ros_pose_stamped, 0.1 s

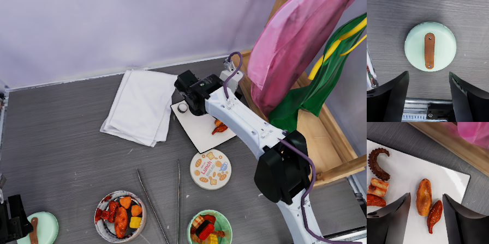R 487 -221 79, 34 -69 -64, -82 -55 16, 49. L 250 418 102, 29 1 -96, 5 -100 1, 57. Camera 147 2 769, 42 -10 -90, -22 -98 0
right_pose: {position: {x: 0.4871, y: -0.2213, z: 0.0788}, orientation: {x: 0.813, y: -0.398, z: 0.336, w: 0.262}}
right_gripper: {position: 0.0485}
left_pose: {position: {x: 0.2497, y: 0.4178, z: 0.1020}, orientation: {x: -0.989, y: -0.026, z: -0.146, w: 0.001}}
left_gripper: {position: 0.0573}

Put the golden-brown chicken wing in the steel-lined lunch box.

right_pose: {position: {x: 0.4877, y: -0.2145, z: 0.0704}, orientation: {x: 0.814, y: -0.397, z: 0.336, w: 0.258}}
right_gripper: {position: 0.0491}
left_pose: {position: {x: 0.2497, y: 0.4179, z: 0.1021}, orientation: {x: -0.989, y: -0.025, z: -0.146, w: 0.001}}
left_gripper: {position: 0.0576}
